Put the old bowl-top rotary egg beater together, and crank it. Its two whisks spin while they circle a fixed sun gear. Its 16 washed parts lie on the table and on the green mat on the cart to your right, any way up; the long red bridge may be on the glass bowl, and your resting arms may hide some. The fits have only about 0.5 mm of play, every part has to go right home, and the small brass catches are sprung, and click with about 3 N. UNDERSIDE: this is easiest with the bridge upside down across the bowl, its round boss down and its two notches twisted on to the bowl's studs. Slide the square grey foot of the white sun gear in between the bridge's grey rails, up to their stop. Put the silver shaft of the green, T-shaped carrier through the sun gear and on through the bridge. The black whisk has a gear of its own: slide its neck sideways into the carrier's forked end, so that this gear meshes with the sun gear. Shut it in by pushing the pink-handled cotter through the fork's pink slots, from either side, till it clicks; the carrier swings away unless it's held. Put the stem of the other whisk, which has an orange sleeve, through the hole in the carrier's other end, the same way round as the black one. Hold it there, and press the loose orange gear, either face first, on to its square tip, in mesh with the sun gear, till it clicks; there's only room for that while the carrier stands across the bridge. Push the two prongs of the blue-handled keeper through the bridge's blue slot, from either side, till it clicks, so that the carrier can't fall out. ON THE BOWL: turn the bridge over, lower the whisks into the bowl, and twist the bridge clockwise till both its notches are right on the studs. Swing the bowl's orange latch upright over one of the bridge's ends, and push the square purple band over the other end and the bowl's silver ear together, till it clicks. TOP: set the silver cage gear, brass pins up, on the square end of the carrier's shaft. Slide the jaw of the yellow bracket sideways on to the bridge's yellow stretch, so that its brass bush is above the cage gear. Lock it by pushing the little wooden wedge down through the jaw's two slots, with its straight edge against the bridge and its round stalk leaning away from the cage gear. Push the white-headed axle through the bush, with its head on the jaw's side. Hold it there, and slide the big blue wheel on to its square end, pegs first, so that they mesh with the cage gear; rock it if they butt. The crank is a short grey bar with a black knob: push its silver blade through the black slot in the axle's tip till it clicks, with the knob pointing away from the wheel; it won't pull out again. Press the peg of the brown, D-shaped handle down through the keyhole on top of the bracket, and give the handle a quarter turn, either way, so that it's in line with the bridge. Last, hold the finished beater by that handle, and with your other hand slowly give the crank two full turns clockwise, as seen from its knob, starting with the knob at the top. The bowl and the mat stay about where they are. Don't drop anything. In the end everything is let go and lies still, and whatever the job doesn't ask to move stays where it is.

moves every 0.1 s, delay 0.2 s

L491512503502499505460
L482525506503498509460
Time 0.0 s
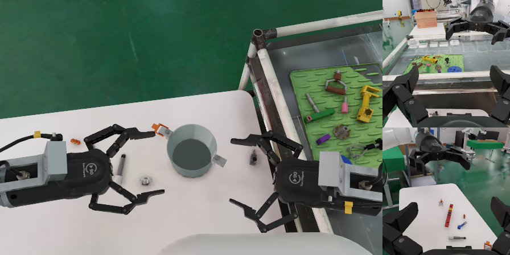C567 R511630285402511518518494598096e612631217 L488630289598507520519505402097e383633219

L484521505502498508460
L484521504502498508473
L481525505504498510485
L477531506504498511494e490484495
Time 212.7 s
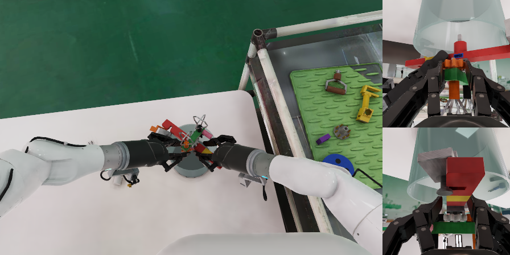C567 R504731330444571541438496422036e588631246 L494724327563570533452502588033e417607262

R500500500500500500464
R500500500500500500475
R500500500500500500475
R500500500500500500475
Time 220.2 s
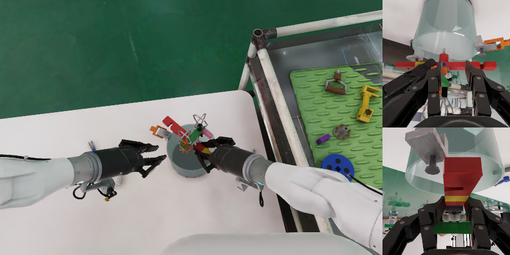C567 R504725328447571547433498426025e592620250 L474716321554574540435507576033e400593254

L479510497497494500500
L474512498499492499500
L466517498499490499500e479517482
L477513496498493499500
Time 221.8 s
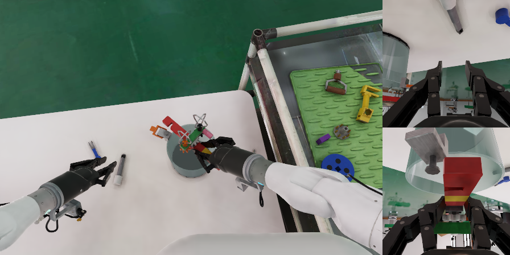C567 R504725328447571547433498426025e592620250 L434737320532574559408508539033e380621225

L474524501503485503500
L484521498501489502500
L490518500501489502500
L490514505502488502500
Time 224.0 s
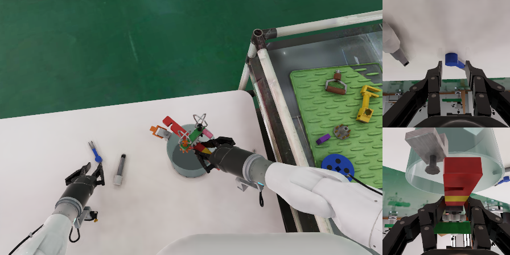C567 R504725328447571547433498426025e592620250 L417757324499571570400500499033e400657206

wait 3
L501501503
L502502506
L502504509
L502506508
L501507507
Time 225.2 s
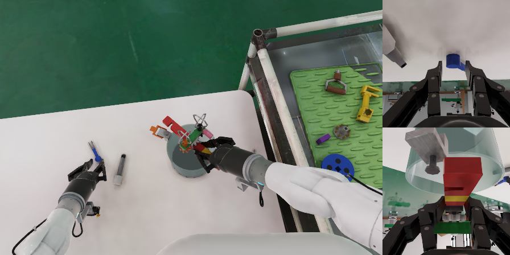C567 R504725328447571547433498426025e592620250 L417759328499571570400501498033e402658210

L502505506
L501503504
L501501501
L500500500500500500467
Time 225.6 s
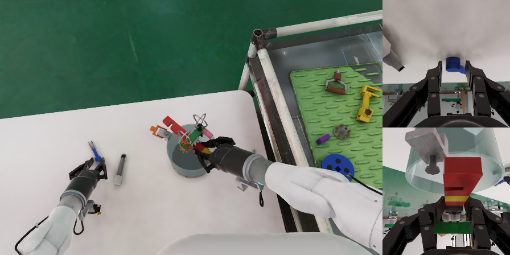C567 R504725328447571547433498426025e592620250 L417761330499571570400501498033e404658212

L500501500500500500467
L500501500500500500478
L500501500500500500479
L499500499500500500479
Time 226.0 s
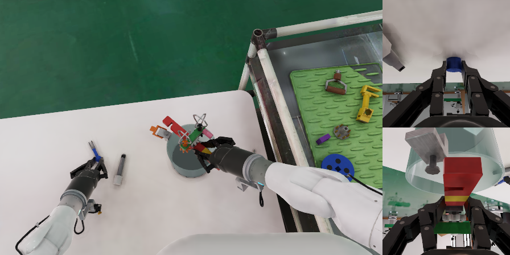C567 R504725328447571547433498426025e592620250 L418761330500571570400501499021e404658212

L499500499
L499501500
L499501500
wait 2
L500485500499502500490
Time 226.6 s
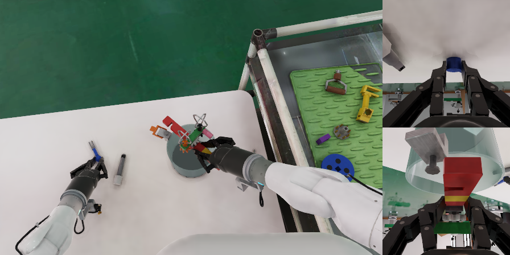C567 R504725328447571547433498426025e592620250 L418761330500571571400501499021e403657212

L501471500499504500490
L504461500498510501490
L508463496496516502490
L512465493496518501490
L516466491497517500490
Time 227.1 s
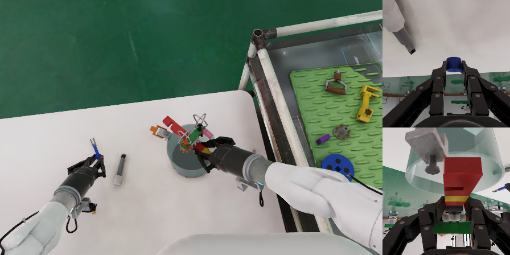C567 R504725328447571547433498426025e592620250 L421749329509574567401500513021e392645216

L525470489497517498490e479453517
L528472489497517497490
L528475489497514496490
L527477490498513497490
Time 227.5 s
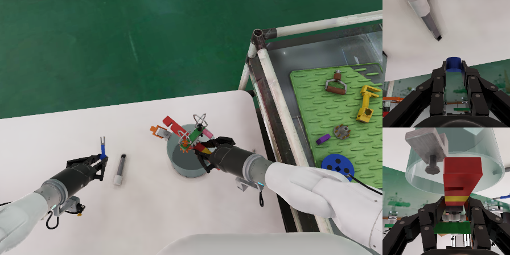C567 R504725328447571547433498426025e592620250 L429740324524577559407501537021e382628223

L522482493499509497490
L525485491498508496490
L528486488498510497490
L527489487498510498490
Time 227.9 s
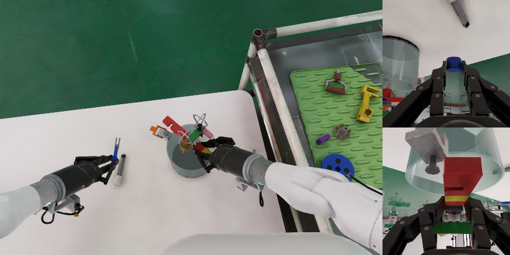C567 R504725328447571547433498426025e592620250 L440732320537577552416503554021e380617228

L529491486499511499490
L533491486500513499490
L533489488501512498490
L533490490501511498490
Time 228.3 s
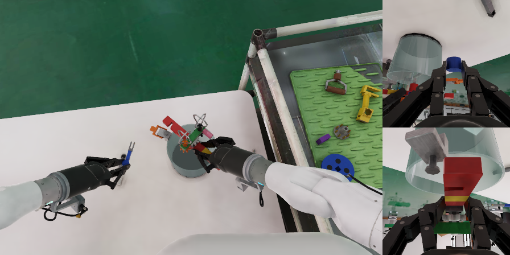C567 R504725328447571547433498426025e592620250 L451728315546577544426505567021e381618228

L534495487502513500490
L534495489502512500490
L532496493503513498490
L531496496503515498490
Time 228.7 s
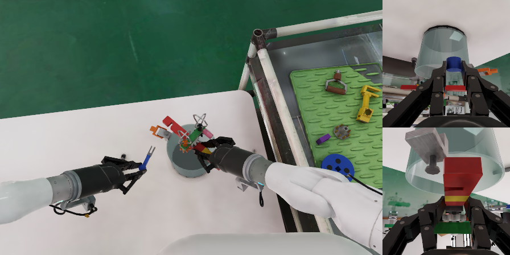C567 R504725328447571547433498426025e592620250 L464724311553576538438504579021e383620231

L523499496501509498490
L521502497501510497490
L517504499501512497490
L517503500500510496490
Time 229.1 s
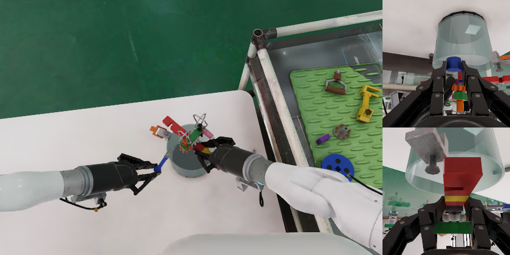C567 R504725328447571547433498426025e592620250 L474723310561573531454501589021e388623235

L516500501500506497490
L510499502499502498490
L508497504500502499490
L506496506
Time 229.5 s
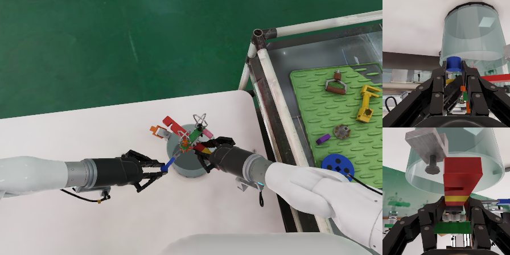C567 R504725328447571547433498426025e592620250 L479724311566571524464501593021e394628240

L507494507501502499490
L507495507
L506495506
L504496503
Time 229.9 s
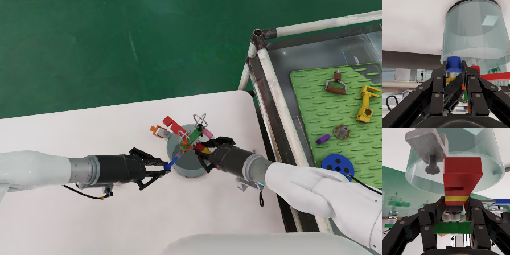C567 R504725328447571547433498426025e592620250 L481724312567570523466502594021e397629242

L501497501
L501498501
L501498502
L500498502
L500498502
hold
